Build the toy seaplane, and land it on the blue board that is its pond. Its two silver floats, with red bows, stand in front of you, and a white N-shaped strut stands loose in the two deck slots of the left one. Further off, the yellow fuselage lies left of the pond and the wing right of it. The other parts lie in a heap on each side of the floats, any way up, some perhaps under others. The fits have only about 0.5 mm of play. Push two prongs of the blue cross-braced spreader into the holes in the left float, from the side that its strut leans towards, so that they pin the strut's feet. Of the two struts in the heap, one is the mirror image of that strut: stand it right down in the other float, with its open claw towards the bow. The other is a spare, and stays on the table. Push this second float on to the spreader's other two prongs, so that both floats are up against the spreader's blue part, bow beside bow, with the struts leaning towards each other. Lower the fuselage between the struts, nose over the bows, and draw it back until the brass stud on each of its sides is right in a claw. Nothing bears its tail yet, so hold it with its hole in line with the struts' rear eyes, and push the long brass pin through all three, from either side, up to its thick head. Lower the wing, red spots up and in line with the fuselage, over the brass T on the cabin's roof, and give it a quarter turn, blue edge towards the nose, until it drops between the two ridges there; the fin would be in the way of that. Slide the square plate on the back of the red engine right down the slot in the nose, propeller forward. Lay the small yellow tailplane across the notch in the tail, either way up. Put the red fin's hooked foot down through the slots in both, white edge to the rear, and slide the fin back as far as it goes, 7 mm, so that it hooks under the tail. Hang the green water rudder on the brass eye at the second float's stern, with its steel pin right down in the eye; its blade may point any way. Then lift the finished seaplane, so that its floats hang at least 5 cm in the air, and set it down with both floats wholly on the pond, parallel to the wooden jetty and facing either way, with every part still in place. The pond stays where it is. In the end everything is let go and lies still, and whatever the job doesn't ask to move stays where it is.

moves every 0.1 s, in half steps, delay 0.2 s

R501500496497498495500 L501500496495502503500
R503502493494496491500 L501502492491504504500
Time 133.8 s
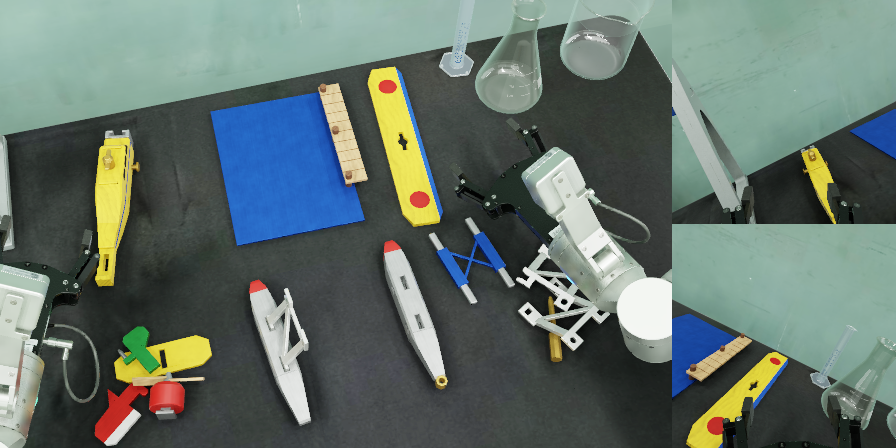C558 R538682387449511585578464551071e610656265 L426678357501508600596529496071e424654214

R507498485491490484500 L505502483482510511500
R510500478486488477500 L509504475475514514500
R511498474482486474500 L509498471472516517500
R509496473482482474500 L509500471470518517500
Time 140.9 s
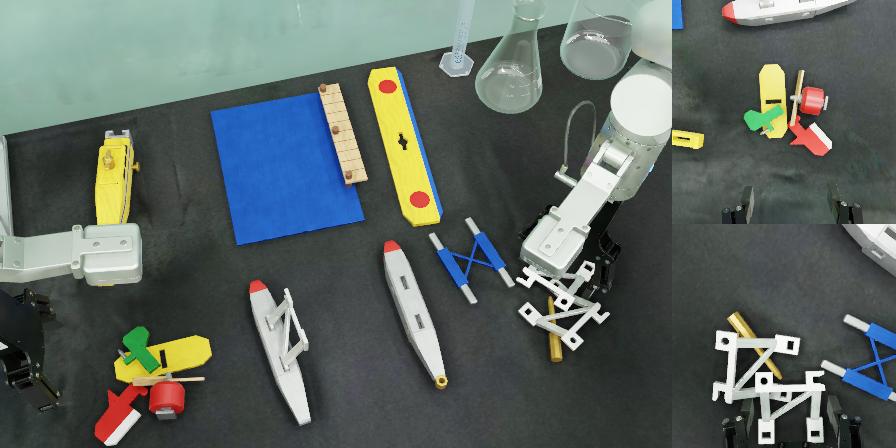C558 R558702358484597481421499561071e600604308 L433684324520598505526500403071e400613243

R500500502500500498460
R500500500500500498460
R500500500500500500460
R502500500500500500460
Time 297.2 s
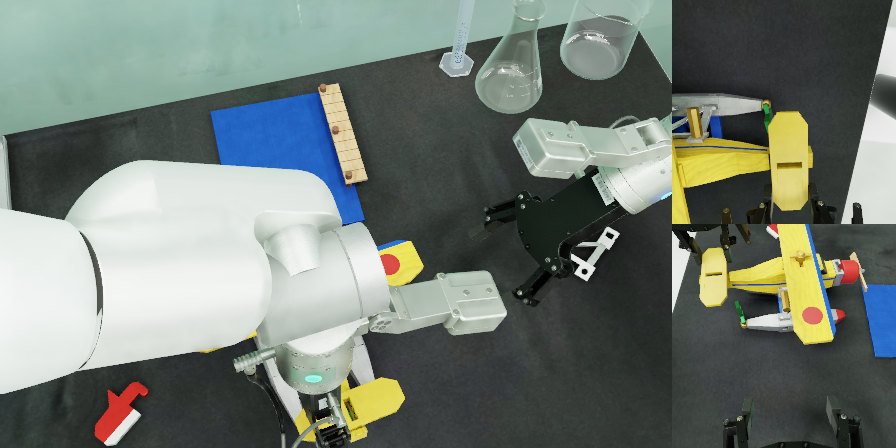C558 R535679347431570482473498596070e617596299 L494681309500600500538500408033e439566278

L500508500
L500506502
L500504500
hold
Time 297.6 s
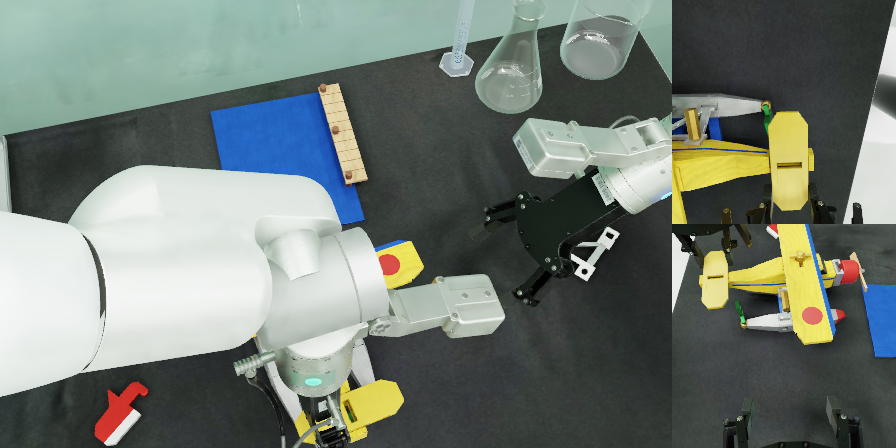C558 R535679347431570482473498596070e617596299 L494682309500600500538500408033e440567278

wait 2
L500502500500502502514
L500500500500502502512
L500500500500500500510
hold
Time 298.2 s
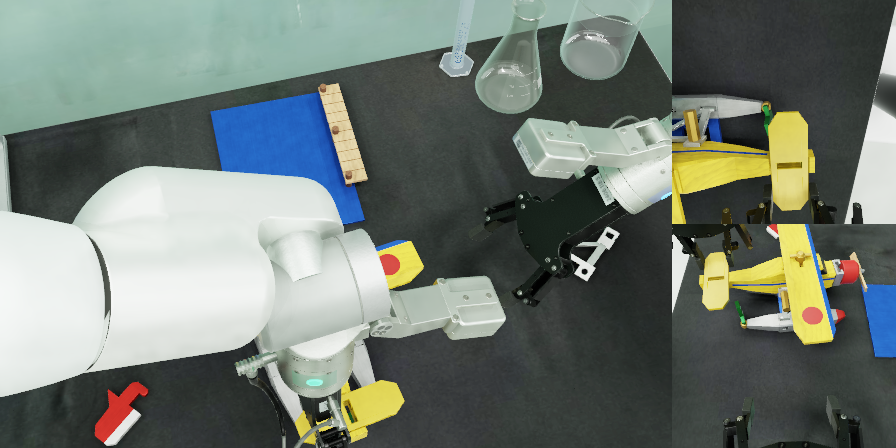C558 R535679347431570482473498596070e617596299 L494683309499600500538500407038e440568278

hold
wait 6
L500492500
L500482500
L494468501
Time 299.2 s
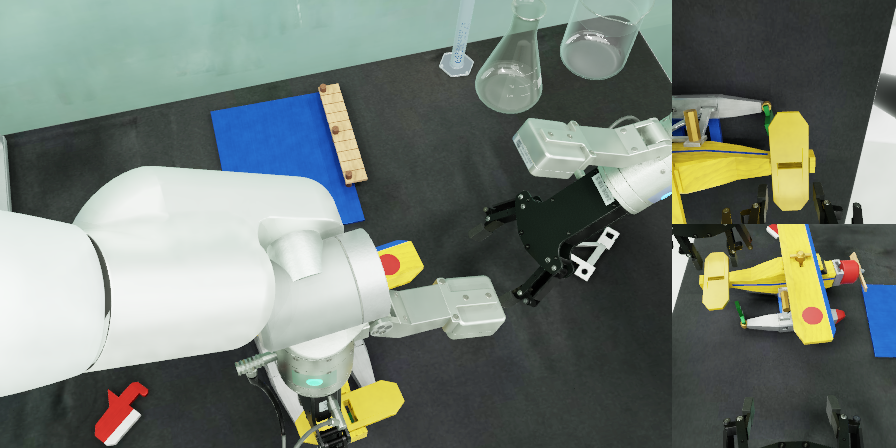C558 R535679347431570482473498596070e617596299 L494683309499600500538500407044e440567278

L488458500502496498500
L462472499505488497500
L437492498507482497500
L450502497504484499500
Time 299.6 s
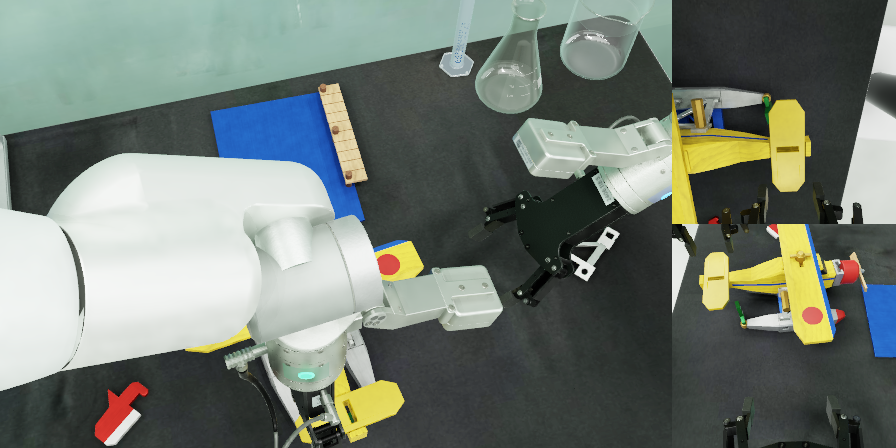C558 R535679347431570482473498596070e617596299 L492677308500600500540500408044e437564275

L452510497503484496500
L441518499505482495500
L425522500505478497500
L458514498502488498500
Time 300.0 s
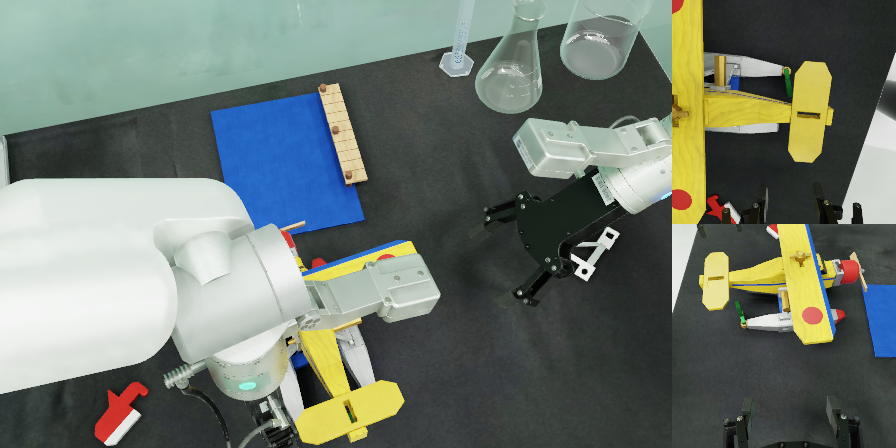C558 R535679347431570482473498596070e617596299 L481678308502600504550502414044e428564270

L459518502503488496500e453532477
L446524508505484495500e439546468
L432532506503478493500
L461518503501486496500
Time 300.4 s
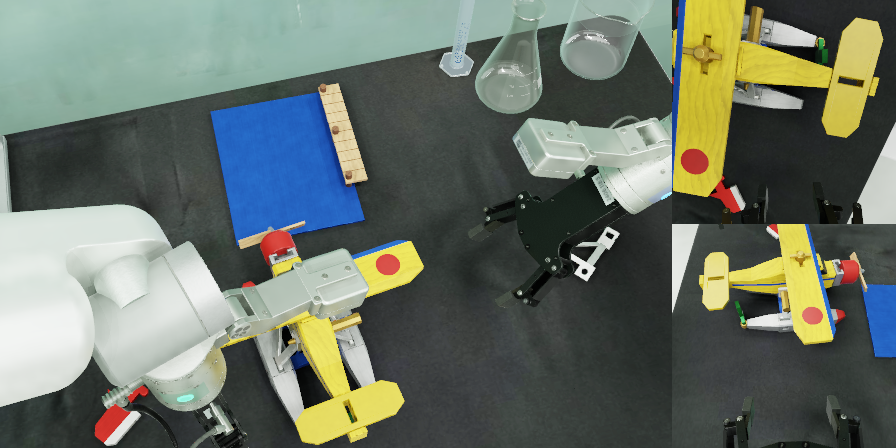C558 R535679347431570482473498596070e617596299 L472681308503600507557504418044e420567266

L460520507501486496500
L448528515503484494500e459546468
L432536516503480494500e451558460
L462524507501486494500
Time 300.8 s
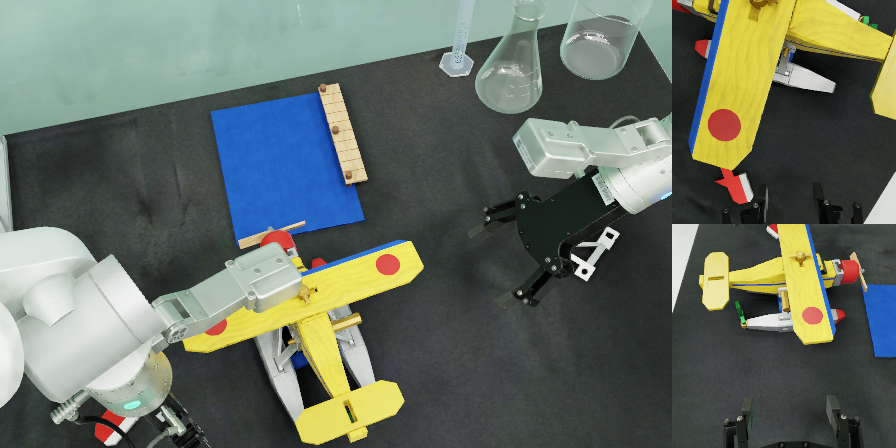C558 R535679347431570482473498596070e617596299 L461686310506599510567503426044e411573259

L470518509501488496500
L467518512501488496500
L459520511501488496500e478534476
L466518508501490496500e478536476
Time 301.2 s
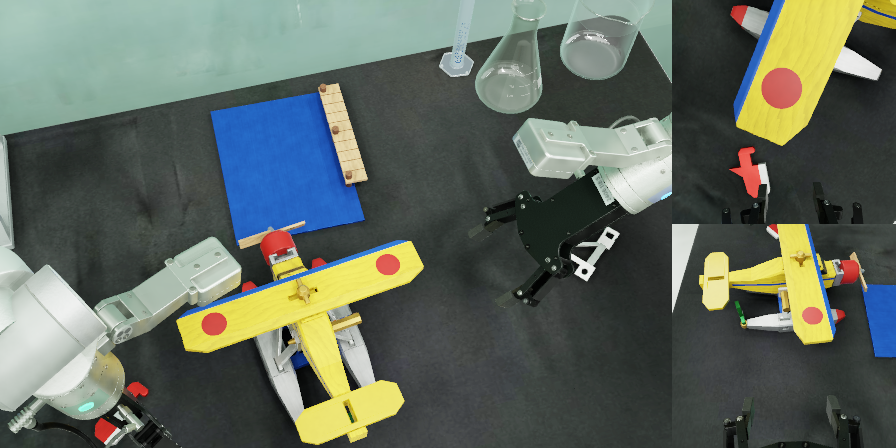C558 R535679347431570482473498596070e617596299 L452691312508599511574502433044e405581254

L477516506501492496500
L483510505500494498500
L485506505
L487506506500496498500
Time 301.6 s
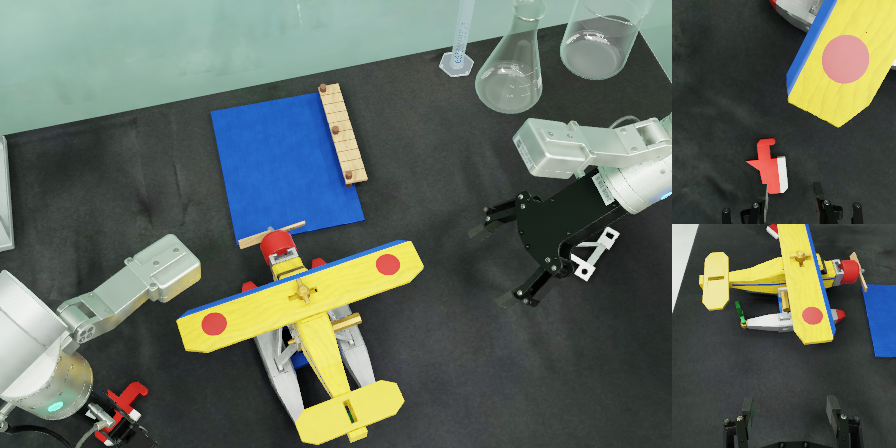C558 R535679347431570482473498596070e617596299 L446695314509599512578500438044e402585251

L485508505502494498500e492518488
L485508503e490520486
L487508504500496498500
L491504502
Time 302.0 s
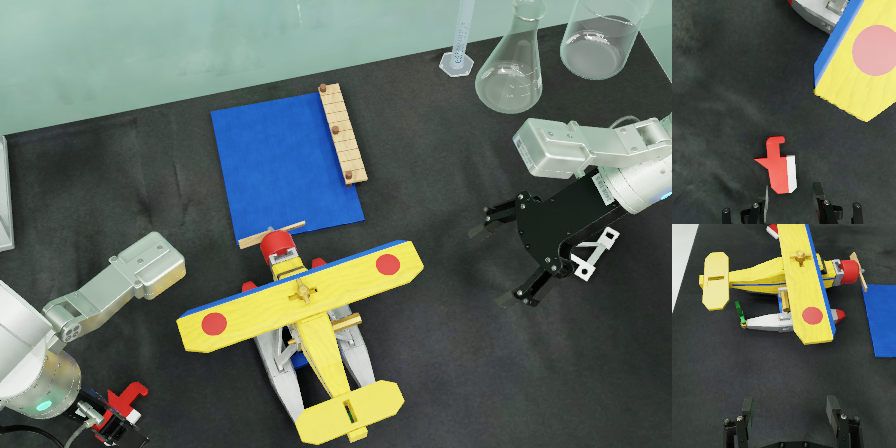C558 R535679347431570482473498596070e617596299 L443696314510599513580500440044e401587250

L493502503
hold
hold
hold
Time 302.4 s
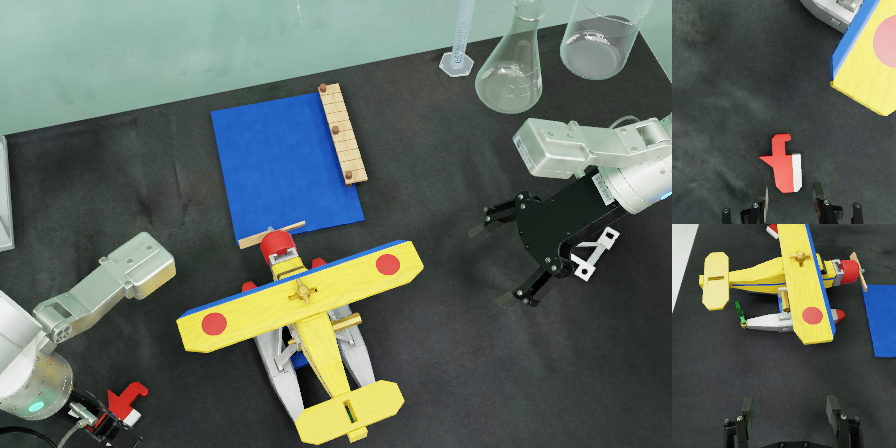C558 R535679347431570482473498596070e617596299 L442697315511599513581499441044e400589249

hold
L500506502
L500512502
L500510500
L500510500
L500512502
L500516502
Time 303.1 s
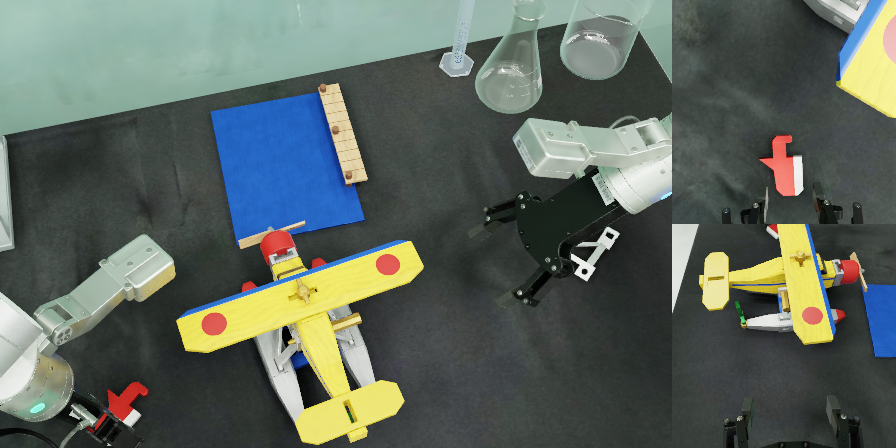C558 R535679347431570482473498596070e617596299 L442699315511598514581499441044e400589249

L500512502
L500512502e500516500
L500514502e498518500
L500514500
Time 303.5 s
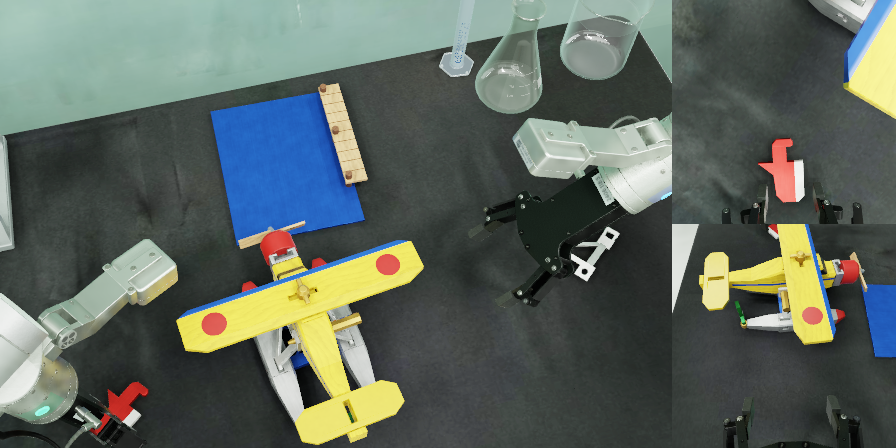C558 R535679347431570482473498596070e617596299 L442701315511598514581499441044e401591250

L500510500
L502508502
L502506502
hold
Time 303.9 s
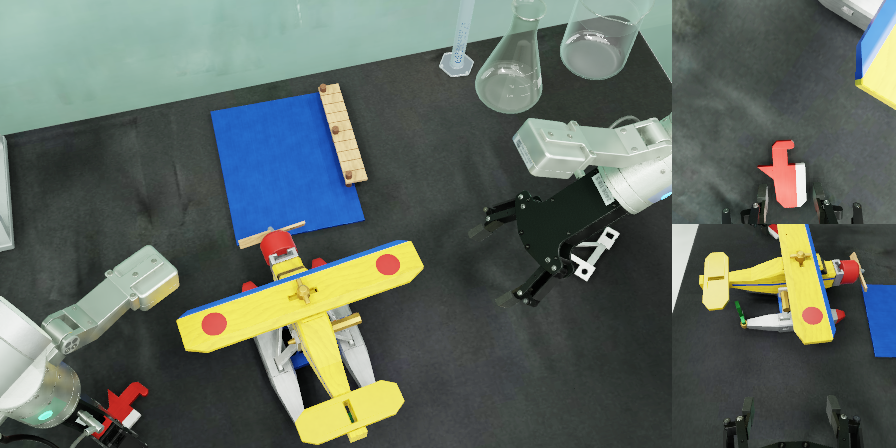C558 R535679347431570482473498596070e617596299 L442704315511599513581499441044e401593250

L500500502502498500460
L500498502502498500460
L502498500500500500469
L502498502500500500472
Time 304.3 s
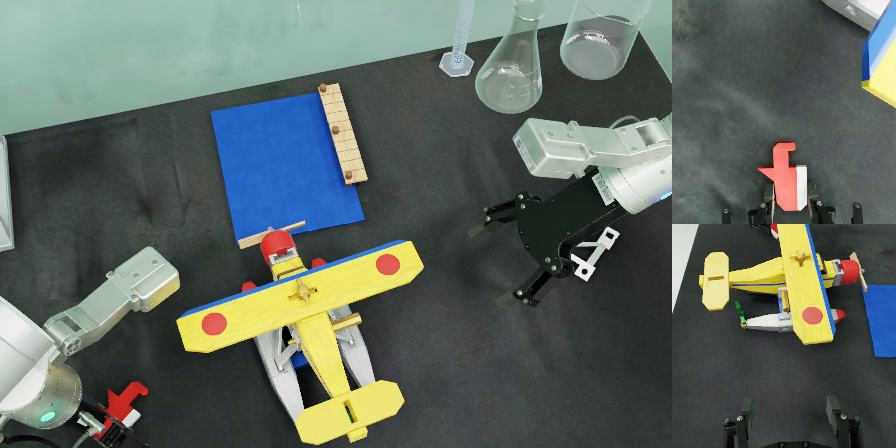C558 R535679347431570482473498596070e617596299 L442704315510599514581500442030e401593250

L500500502500500500472
L500500502500500500472
L500494500
L500488500
L500486500
L500486500
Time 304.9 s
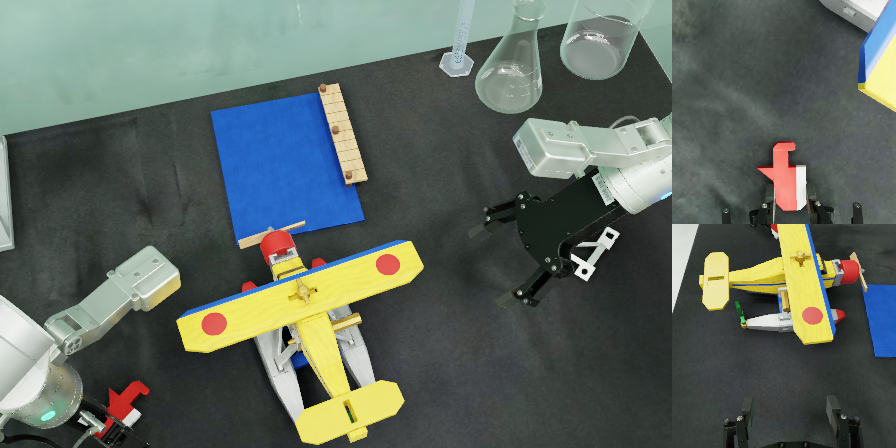C558 R535679347431570482473498596070e617596299 L442704315510599514581500441029e401593250

L500486500
L502488500
L502486500
L500484500
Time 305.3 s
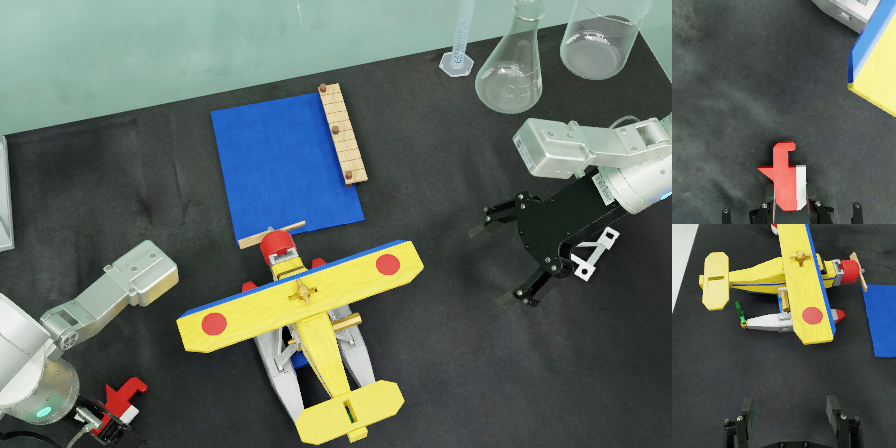C558 R535679347431570482473498596070e617596299 L442701315510599514581500441029e400592249

L500486502
L500494502
hold
hold
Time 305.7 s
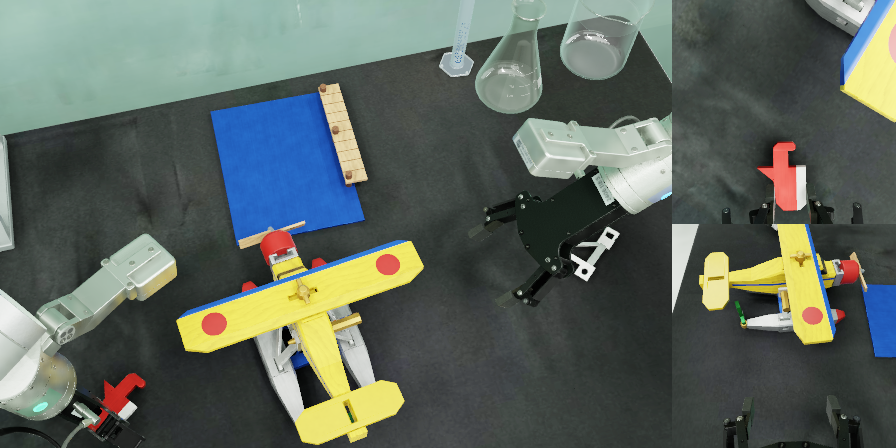C558 R535679347431570482473498596070e617596299 L442699315510599514581500441029e400591249

hold
R490492500501502504460 L502494502502494498490
R480484500502506511460 L503490505507490497490
R460468499503510519460 L507484505511484494490
R448456496503512525479 L511480506514478490490
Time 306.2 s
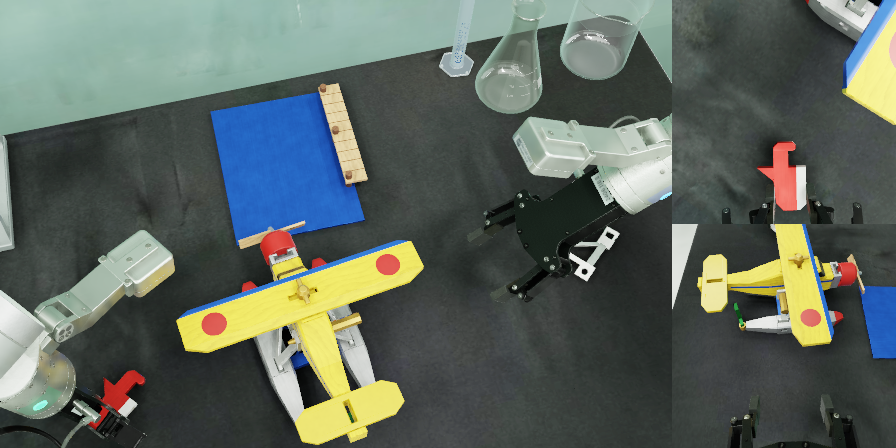C558 R534678347429569483474497597049e617596299 L442698316511598516583500444029e400591248

R460468495503508519491 L507484505509484494490
R460468495503508517500 L507484505510482492490
R448458496504512523500 L508478510512478488490
R454462493504508521500 L507482505510482492490
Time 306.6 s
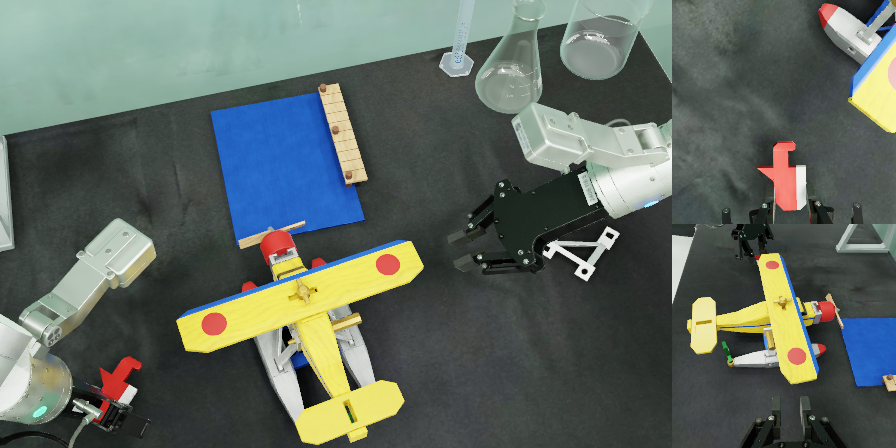C558 R525671347419558490482492598019e620597297 L443694318513596525589500455029e397593242

R456466494504508521500 L507482505512482492490
R448458496503512525500 L511478508514478488490
R456466494502510521500 L507482505510482490490
R456466494502508521500 L509482506510482490490
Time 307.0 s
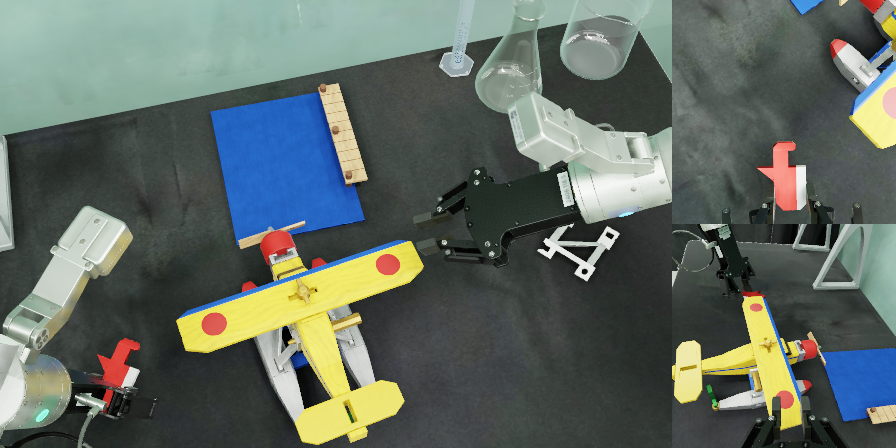C558 R515663347411545499492486599019e621598296 L445690320515592535595497469029e395594237

R448458496503512525500 L508480510513478486490
R454466493503508519500e500520500 L507484505510482488490
R453466489502506521500e496522501 L507482505510480488490
R446456496503512525500 L512476510513476484490
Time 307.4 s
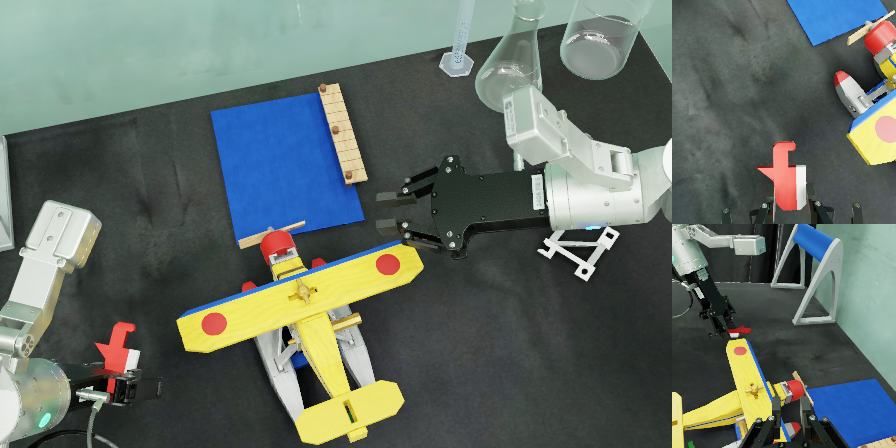C558 R506655347405530508503483599019e622600295 L446686322517588545598491482029e394595232

R461474489501506516500 L509484506508486489490
R476486489500502510500 L509484504510484488490
R480488498500504508500 L512478510515476483490
R485490495 L517476509514474478490
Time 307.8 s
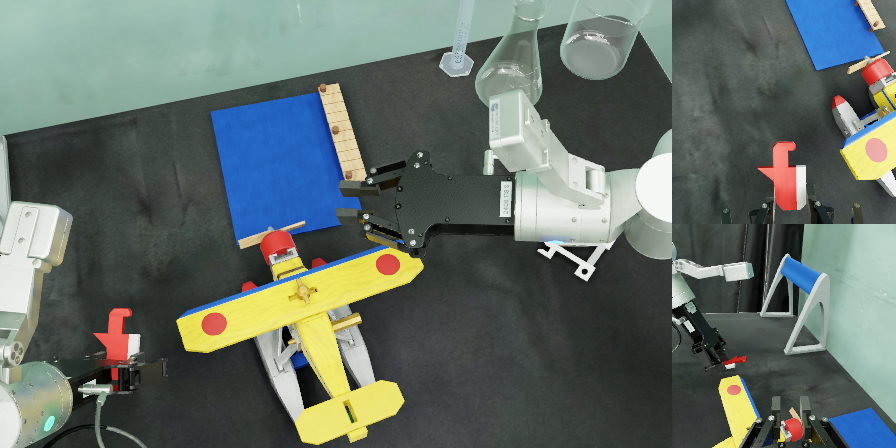C558 R498648347402517514511482598019e621603296 L448682324518582555598482494029e393596228

R491496494 L519476510515476476490
R496498497 L518476512517476477490
R496498497 L519478510515476476490
R496498497 L521480510515478476490
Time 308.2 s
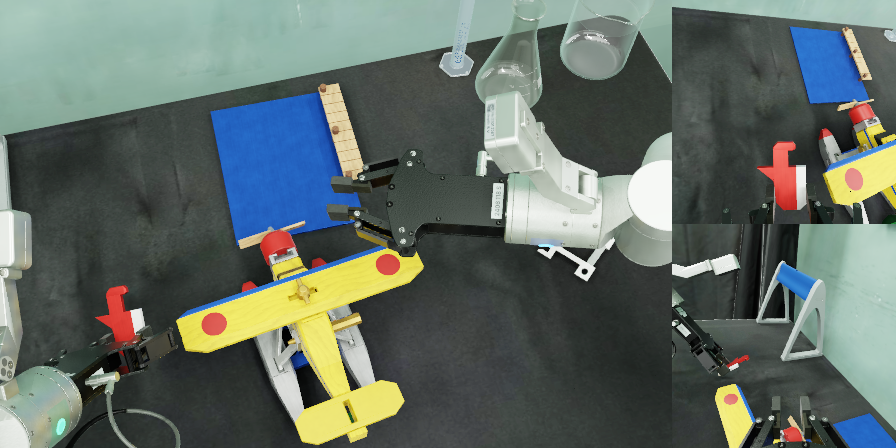C558 R497647347402514516513482598019e620604297 L451676327519571567594467509029e393598225

R496498497 L522478512515478476490
L526480511515478474490
L530480512515480474490
L531482510515482472490e506530509
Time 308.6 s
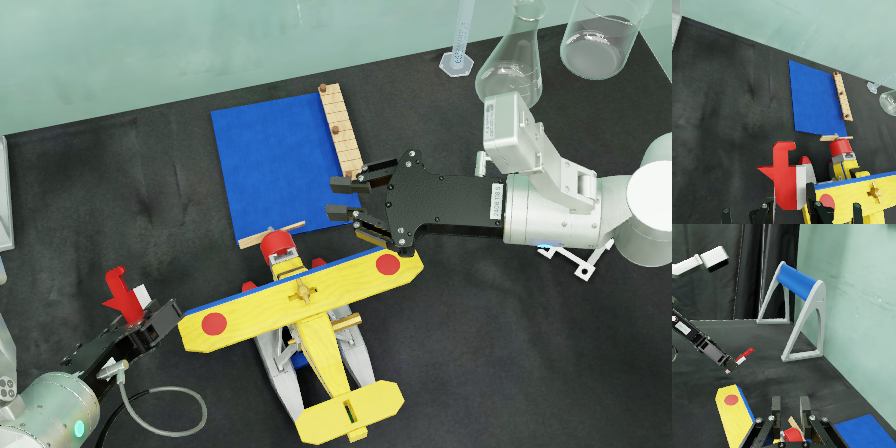C558 R496647346402514516513482598019e620604297 L455671330517559579584449520029e393601225

L532480512515482472490e508534512
L533484510513482472490
L537484511516484470490
L537484511516484470490
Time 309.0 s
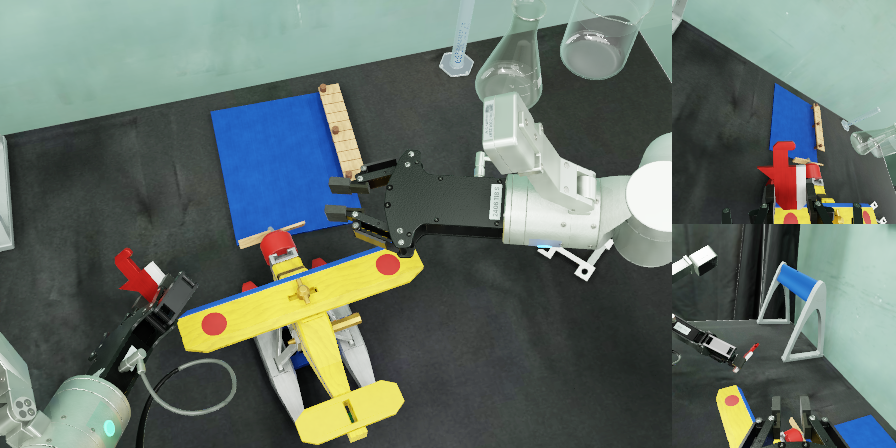C558 R496647346402514515513482598019e620604297 L460666334515546587569432524029e394606227

L536486513516484470490
L538484515516486470490
L538486513516486470490
L538484513518486471490
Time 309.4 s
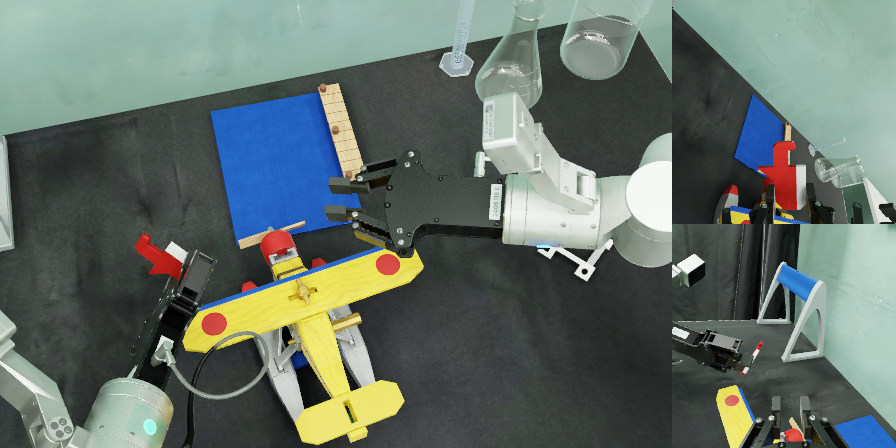C558 R496647346402514515513482598019e620604297 L466661337512531594550416522029e397614233

L540486514518488469490
L540488514516488468490e543582500
L540488514516488468490e549590491
L538490513516488466490
